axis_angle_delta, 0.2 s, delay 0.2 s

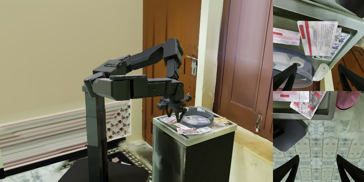R 548 -234 130, 0 0 -100, 77 -64 0, 72. L 496 -11 69, 15 26 -95, -89 45 -2, 78. Base. Camera 795 -1678 804, -28 90 -34, 95 30 0

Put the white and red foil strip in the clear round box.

right position: 0.0 0.0 0.0; rotation: 0.30 -0.89 0.35 0.1; gripper: 7.3
left position: 0.0 0.0 -2.1; rotation: 0.59 0.80 -0.06 0.2; gripper: 7.8
base: 0.0 0.0 0.0
